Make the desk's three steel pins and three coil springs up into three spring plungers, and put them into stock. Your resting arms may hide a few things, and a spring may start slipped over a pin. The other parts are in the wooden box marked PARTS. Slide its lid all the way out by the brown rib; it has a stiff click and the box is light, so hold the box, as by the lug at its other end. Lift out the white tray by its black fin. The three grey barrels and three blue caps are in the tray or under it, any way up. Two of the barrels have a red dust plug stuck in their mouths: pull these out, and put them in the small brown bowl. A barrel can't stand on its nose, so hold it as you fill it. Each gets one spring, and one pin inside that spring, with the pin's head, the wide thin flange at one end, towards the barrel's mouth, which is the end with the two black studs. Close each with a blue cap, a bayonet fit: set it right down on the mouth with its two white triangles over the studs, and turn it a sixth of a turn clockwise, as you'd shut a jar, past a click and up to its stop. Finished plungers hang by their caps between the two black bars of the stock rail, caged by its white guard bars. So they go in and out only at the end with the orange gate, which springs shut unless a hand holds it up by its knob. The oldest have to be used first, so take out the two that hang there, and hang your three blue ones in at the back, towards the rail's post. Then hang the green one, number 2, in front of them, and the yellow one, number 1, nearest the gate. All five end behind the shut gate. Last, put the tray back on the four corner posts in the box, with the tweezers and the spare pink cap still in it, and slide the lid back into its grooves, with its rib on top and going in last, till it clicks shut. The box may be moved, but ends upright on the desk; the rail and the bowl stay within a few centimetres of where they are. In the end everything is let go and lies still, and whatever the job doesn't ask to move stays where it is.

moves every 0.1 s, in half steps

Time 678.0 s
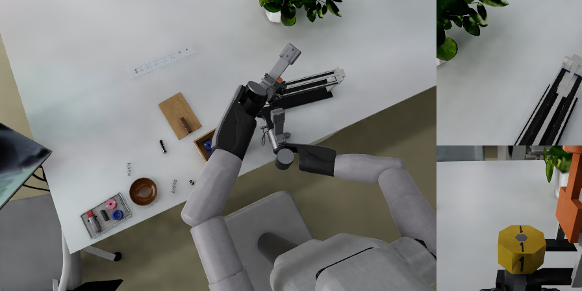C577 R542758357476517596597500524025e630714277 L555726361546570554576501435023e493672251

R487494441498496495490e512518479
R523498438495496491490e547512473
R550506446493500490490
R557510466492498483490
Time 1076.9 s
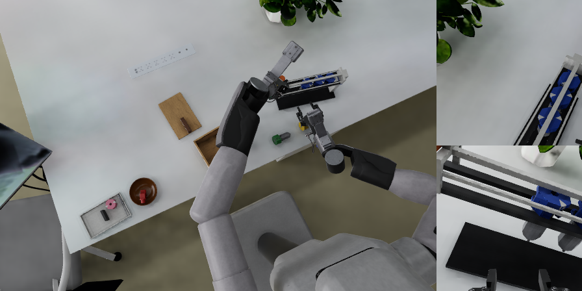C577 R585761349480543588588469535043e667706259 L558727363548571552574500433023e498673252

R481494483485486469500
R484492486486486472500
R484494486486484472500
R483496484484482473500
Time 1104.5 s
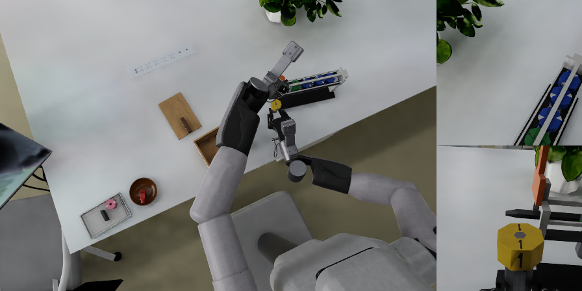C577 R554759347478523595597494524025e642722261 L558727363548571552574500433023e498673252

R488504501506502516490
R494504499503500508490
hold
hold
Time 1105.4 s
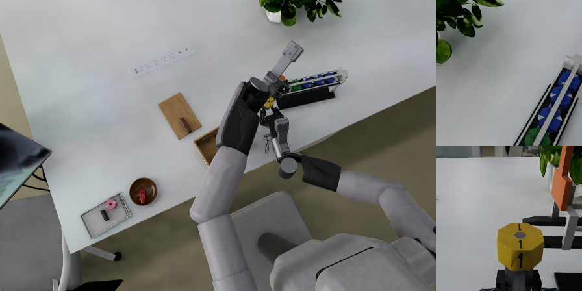C577 R546760351478518596597500522025e633724262 L558727363548571552574500433023e498673252

R467496525
R476496520
R481498518
R488498512
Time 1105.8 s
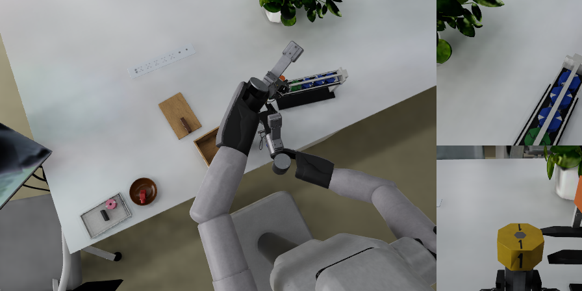C577 R541759355478518596597500522025e628725264 L558727363548571552574500433023e498673252

R497498512502500501490
R502498516
R503498517
R503496519
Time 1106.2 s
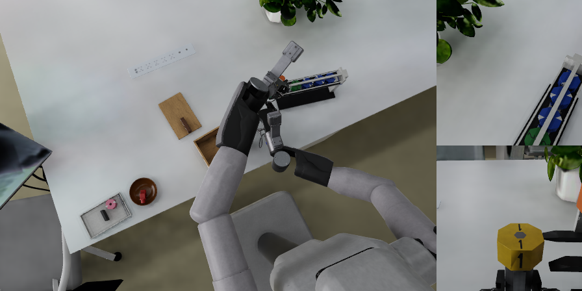C577 R541760357478517596597499523025e627724264 L558727363548571552574500433023e498673252

R503496519
R502496514
R501496507e496504494
R501498503
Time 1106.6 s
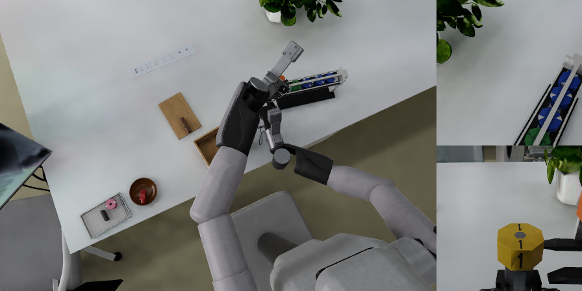C577 R541759359478517596597500523025e626724265 L558727363548571552574500433023e498673252

hold
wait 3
R505500502
R509500504
R514498504
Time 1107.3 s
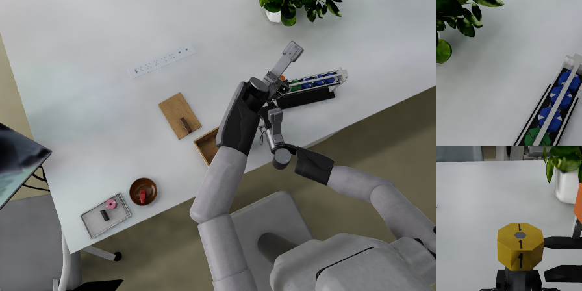C577 R542759359478517596597500523025e627724264 L558727363548571552574500433023e498673252

R516498503
R514500504
R514500504
R515498505
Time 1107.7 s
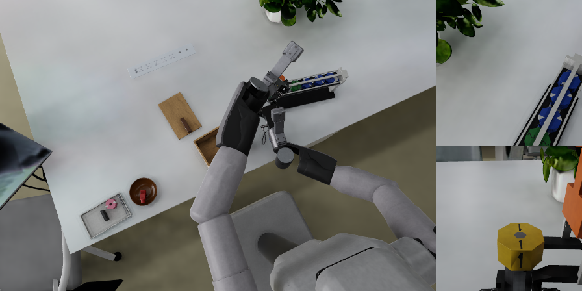C577 R545759360478517596597500523025e629724264 L558727363548571552574500433023e498673252

R515498505
R515500505
R516500503
R514500502
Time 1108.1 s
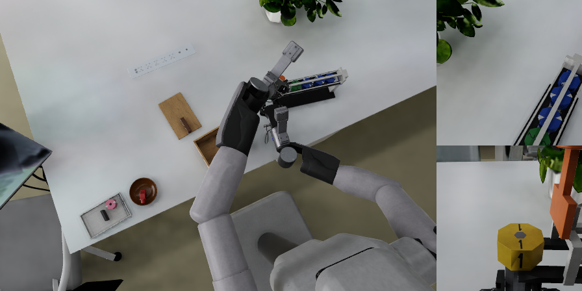C577 R547759360478517596597500523025e631724264 L558727363548571552574500433023e498673252

R516500503
R518500504
R515502505
R515502505
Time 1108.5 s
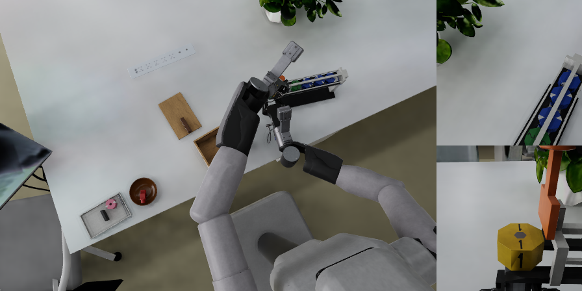C577 R550759361478517596597500523025e633723264 L558727363548571552574500433023e498673252

R518502504
R518502504
R516502503
R516502503
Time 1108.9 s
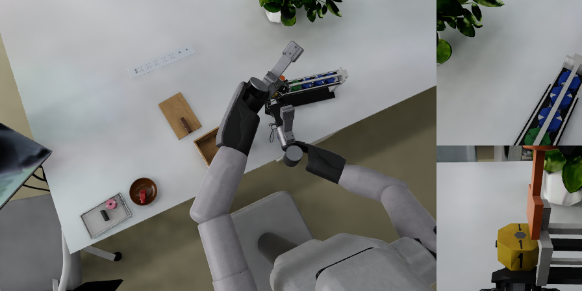C577 R553759362478517596597500523025e635723264 L558727363548571552574500433023e498673252

R516502503
R516502503
R518502504
R516502503
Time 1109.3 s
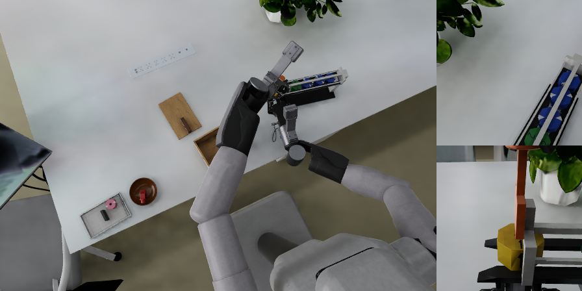C577 R555759362478517596597500523025e637722264 L558727363548571552574500433023e498673252

R516502503
R516502503
R518502504
R512502503
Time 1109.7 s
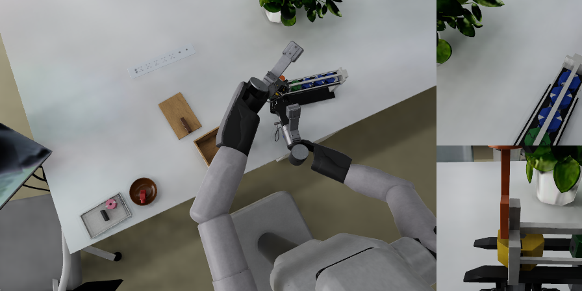C577 R558759363478517596597500523025e639722264 L558727363548571552574500433023e498673252

R506502501
hold
hold
R510500502
R518500504
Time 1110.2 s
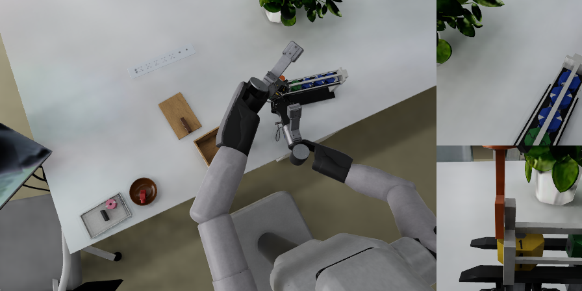C577 R559759363478517596597500523025e640721264 L558727363548571552574500433023e498673252

R520500505
R518500504
R513500501 L500510500
R506500501 L500518500
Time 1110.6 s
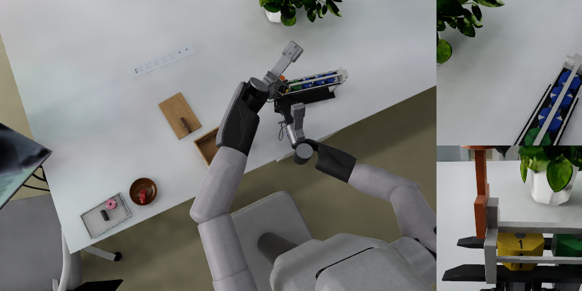C577 R561759364478517596597500523025e642721263 L558728363548571553574500433023e498673252

L501528498
L501534498
L501528498
L501518498
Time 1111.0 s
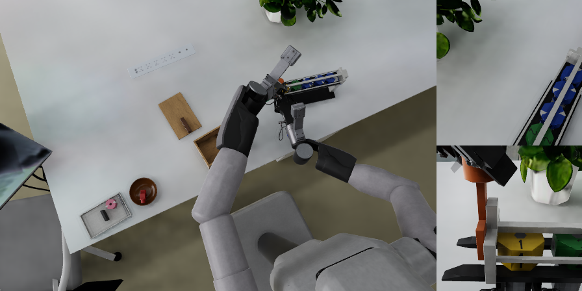C577 R562759364478517596597500523025e642721263 L558732363548570553574500433023e499675252

L502508501500500500522
L502506501500500500522
L501504498500500500516
L504504495
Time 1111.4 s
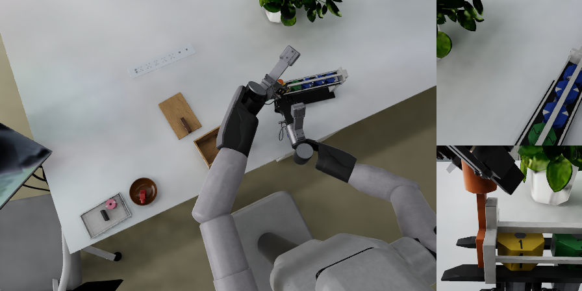C577 R562759364478517596597500523025e642720263 L557733363547570553574500433043e499675252

L504504495
L503504497
L505504498
L505504498
L506504496
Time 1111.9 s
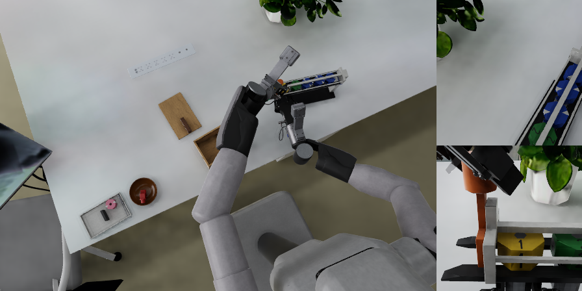C577 R562759364478517596597500523025e642720263 L557733363547570553575501433043e499675252

L506504496
L506504496
L503504497
L503504497
L504504495
L504504495
L498490490
L492478483
L494480489
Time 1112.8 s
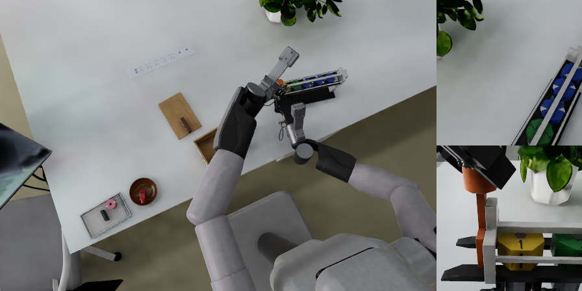C577 R562759364478517596597500523025e642720263 L556731361547570553575500433043e495675251

L495480491
L497482488
L493480490
L495484491
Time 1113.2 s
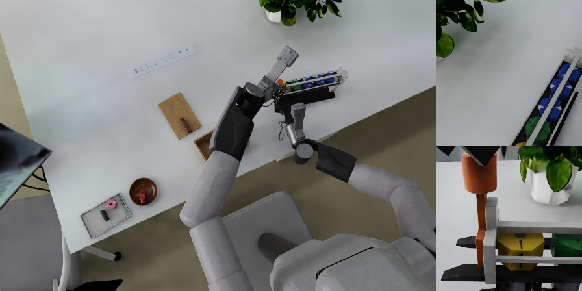C577 R562759364478517596597500523025e642720263 L555728360547570553574500433043e492674250

L497486492
L499488493
L499488493
L497488492
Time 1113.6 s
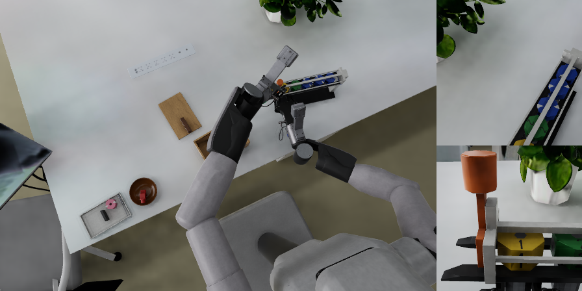C577 R562759364478517596597500523025e642720263 L553725359547570553574500433043e490673249

L500492496
L503496497
L503500497
L503500497
hold
L505500498
L505500498
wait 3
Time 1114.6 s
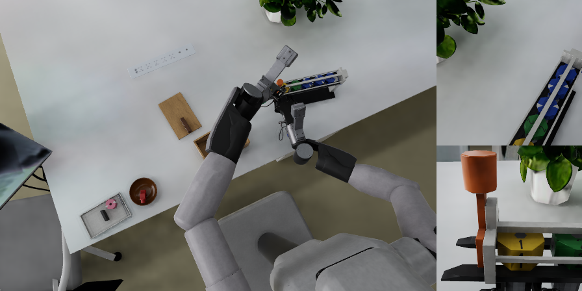C577 R562759364478517596597500523025e642720263 L553724358547570553574500433043e489673249

R500500500502500501514 L482506481496498500489
R500500500502500501509 L462512463491496500489
R500502500500500500505 L443516455490494502493
L444518453488494501500
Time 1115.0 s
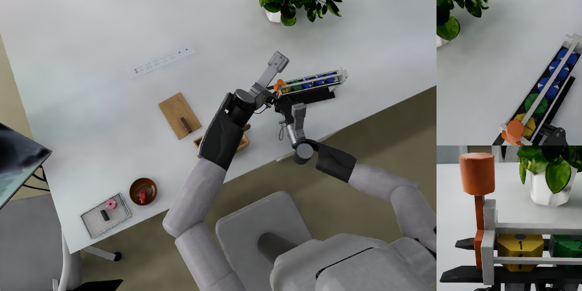C577 R562759364478516596597500522033e642721263 L545726351545574550576497436033e481674244

L447518452488494501500
L467512472493496501500
L467512472493496501500
L457514459491494500500
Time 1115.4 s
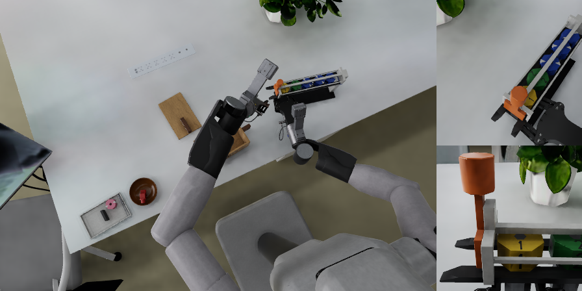C577 R562759364478516596597500522033e642721263 L537729344543577547579494438033e474674240

L442518452488492501500
L463512470493494501500
L465510471495494502500
L458516457490494502500
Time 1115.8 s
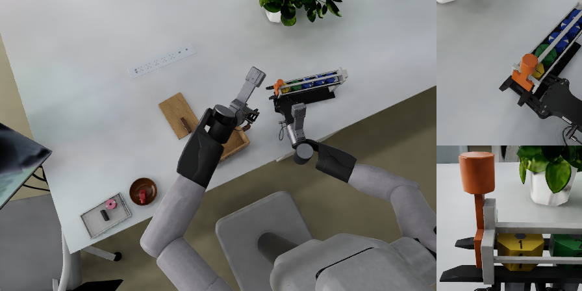C577 R562759364478516596597500522033e642721263 L529731336539581544582492443033e468675234

L442520452488492501500
L467512472493496501500
R502500490 L465512471493494501500e477484479
R504500482 L457514459490494502500e470480469
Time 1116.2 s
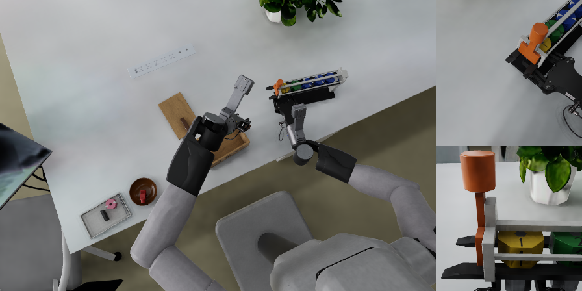C577 R562759363478516596598501522033e643721263 L521734328537584540584488447033e463674229

R504500476 L437516454491492505500
R503500484 L462510472495494502500
R506500476 L465512471493494501500
R508498467 L457516459490494502500e476478470
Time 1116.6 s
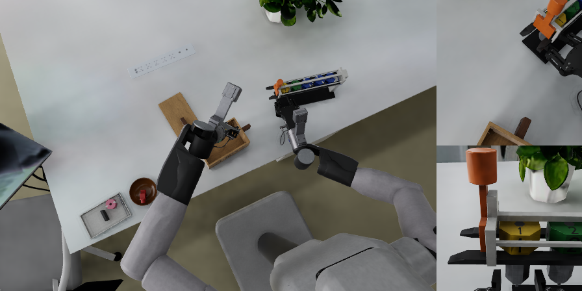C577 R563759358478516596598500522033e645721261 L512736321534586537586487451033e458672223

R508500458 L442518452489492504500e472472464
R505500474 L460510471496494505500
R500498480494496493504 L462508472494494504500
R497494477490494487500 L455514458490494502500
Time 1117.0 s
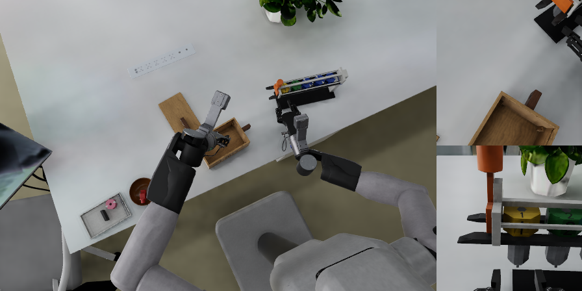C577 R564759353478519596597498523034e648720260 L505738315531589534589487455033e455669218

R494488473489494484500 L442516452489492504500e480476462
R497492483493496490500 L466510469495494502500e486472478
R493490492493494490500 L462508472496494505500
R490492493489490484500 L453512459492492503500
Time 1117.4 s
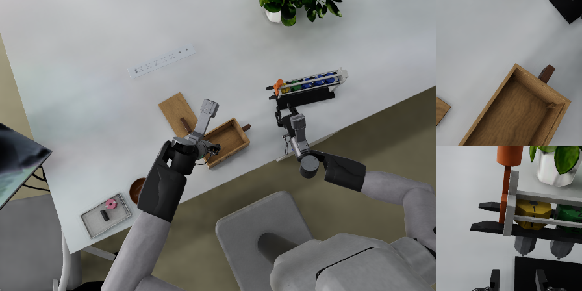C577 R563759349476530592595490528036e651717261 L495741306527591530591486461033e452665212

R485482495489488484500 L441516452489490504500
R492486499495494491500 L463510470495494502500e491478481
R491484500495492491500 L467510472495496502500e493474482
R491490496491488485500 L453512459491494505500
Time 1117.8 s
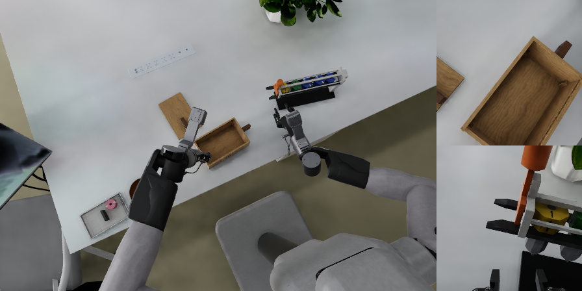C577 R560758347473539588592483536036e653715263 L486743299524593527593486466033e449662206

R487480499492488483500e504490511 L441516452491490505500
R493484501495494491500e500496504 L465510471495494502500
R493484501494492493500 L465510471494494504500
R489490495490488487500 L454512460491492505500e495478478
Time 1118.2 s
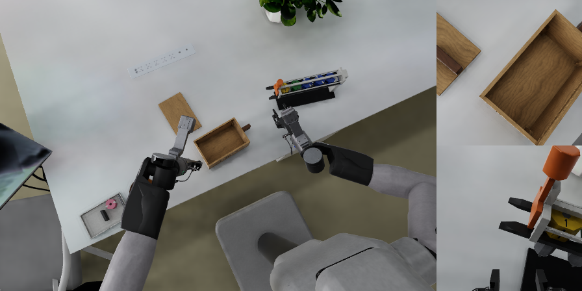C577 R559757346471548583587477544036e653713265 L478746292520595523595486472033e448661201

R487482499491486485500 L441516452491490505500e493474471
R490484502495492491500 L462508472494494504500
R494482504497492492500 L465508471494494504500
R490488498492486488500 L454512460494492504500
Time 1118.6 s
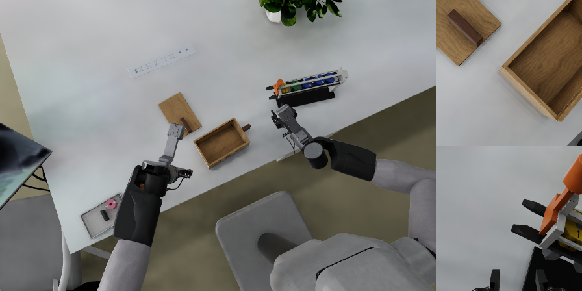C577 R557756345468555577581473553036e654710269 L469748284516597519597488478033e447658197

R487482499490484487500 L443516451491490505500
R493484501494492493500 L466510469495494502500e499482487
R492484503496490494500 L467508472495494502500e499480487
R490488498492484488500 L450510460493492506500
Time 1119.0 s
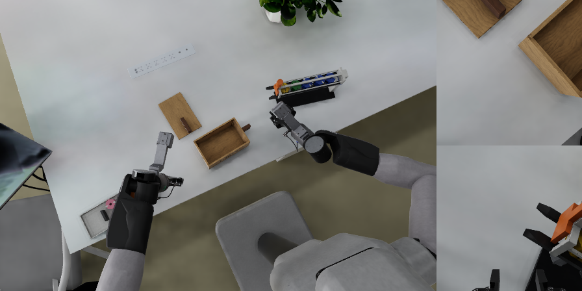C577 R555755344466562571574472560036e653708272 L462750278514598516598489482033e446656193

R489482500492484488500 L441516452491490505500
R493484501496490494500 L466510469495494502500
R493486501496488494500 L466510469496494505500
R489490495491484490500 L454512460493492506500e501486483
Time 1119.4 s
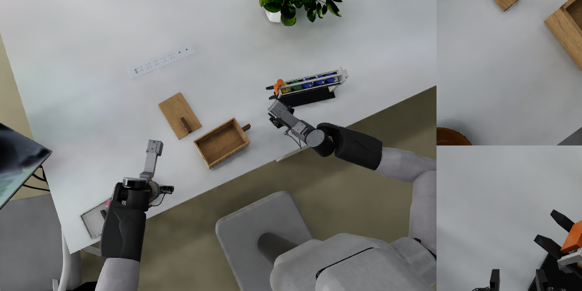C577 R553753343463568563565471570036e653704275 L453752271510599512599492487033e446656188

R489484500492482488500 L443516451491488505500e499484482
R494488504496490494500 L462506472497492503500
R497488507498490495500 L463508470496494505500
R493492497493482490500 L454512460493492506500
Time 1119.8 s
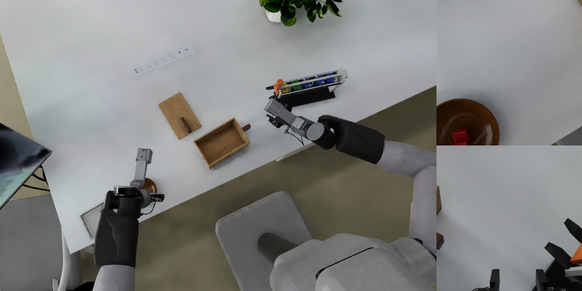C577 R550752341461575553554472579036e652700279 L443755262505600508600495494033e446655185

R492484503493480490500 L444516449491490505500
R495486506498490495500 L466510469495494502500
R497488507498490495500 L466510469497492503500
R491492496493482492500e497456527 L454512460493492506500
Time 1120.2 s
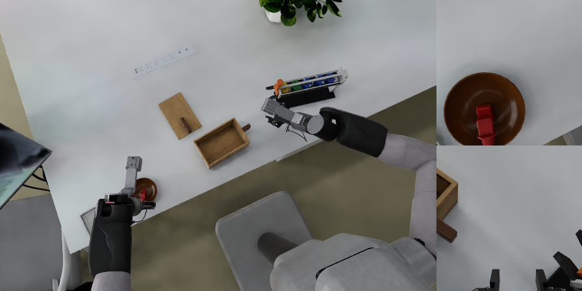C577 R548751340459580544543474587036e651695283 L435758255502600504600498499033e446655182

R492484503493480492500e495448531 L442516448490490507500
R498484510500488496500 L466510469497492503500
R493484506497484497500 L488504488
R485488493488472492500
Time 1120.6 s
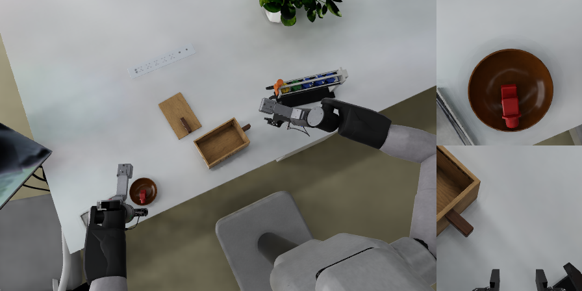C577 R546749338456584533528478594036e650687288 L429759249500600501600500503033e446656180

R485478504490468493500
R481476503491468496500
R482480501491468496500
R482480501492466499500
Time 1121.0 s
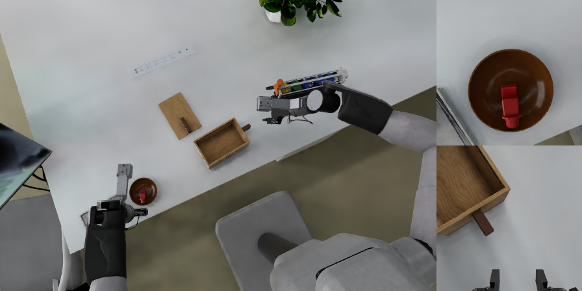C577 R543746336453587513503487599036e645679293 L429759250500600501600500504033e446656180

R482480501491466500500
R483482499490466502500
R481482498491466505500
R483484499491468505500
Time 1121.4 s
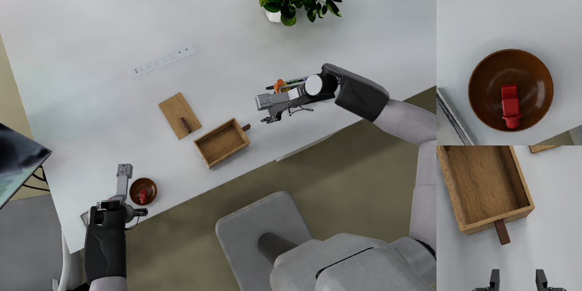C577 R539743334450586493477495597036e639674296 L429759250500600501600500504033e446656180

R485486500491472505500
R485488500493476506500
R487492499495480506500
R489494500495482506500
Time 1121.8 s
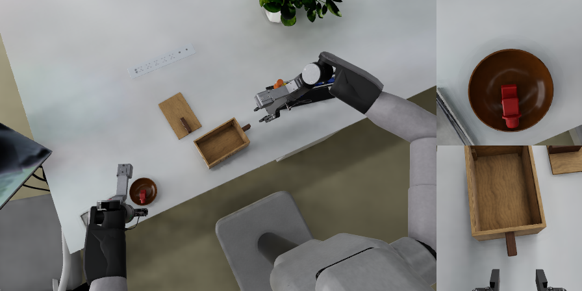C577 R536740333448583479460499592036e632674298 L429759249500600501600500504033e446656180

R490494498495482506500
R488492497495480506500
R490494498496486505500
R495496502
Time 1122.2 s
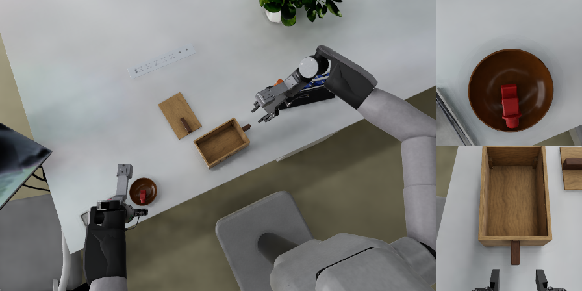C577 R534740332448580470450500587036e627674299 L429759249500600501600500504033e446656180

Re497486503
Re499486502
R502500505
hold
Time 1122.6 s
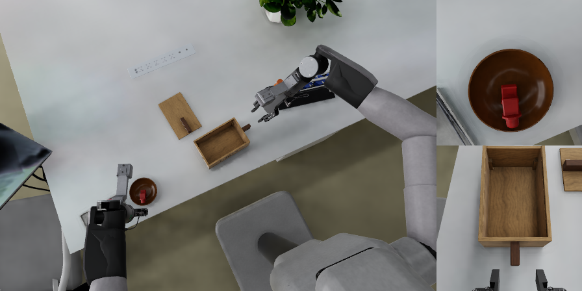C577 R534739332448580470450500586036e627672299 L429759249500600501600500504033e446656180

hold
hold
L498510523496498500500
L498520548491494500500
L501528557489494500500
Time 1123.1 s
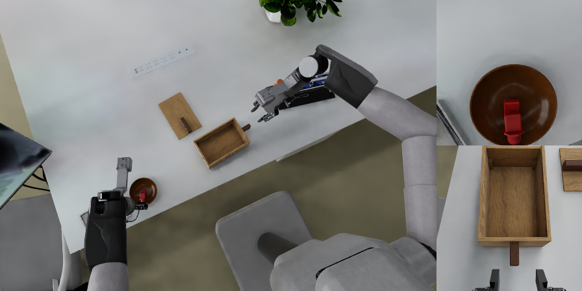C577 R534739332448580470450500586036e627672299 L428762256500600498600500507033e446656189

L499528550491494500500
L500526539491496500500
L501520533494498499500
L504512520
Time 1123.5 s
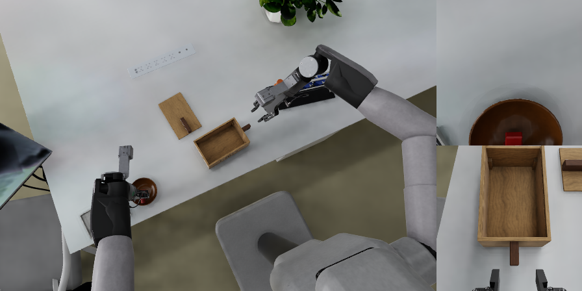C577 R534739332448580470450500586036e627672299 L428766263500600493599500510033e448658202

L502516510498498499500
L502520505
L505520504
L505516504e505500518
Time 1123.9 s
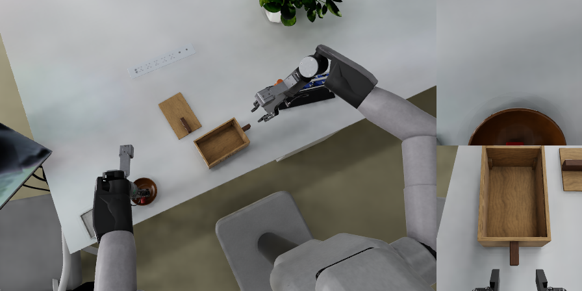C577 R534739332448580470450500586036e627672299 L428769264501600493599500511033e449660205

L505516504e505500518
L500514500
L502514501
L503514497
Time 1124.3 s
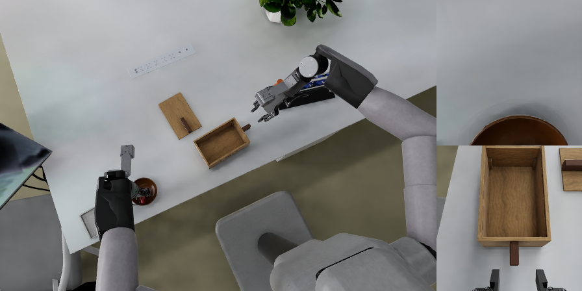C577 R534739332448580470450500586036e627672299 L428772265500600493599500511033e450660207

L504508500498500499475
L504504500498500499475
L504502500498500499485
L505502498498500499490
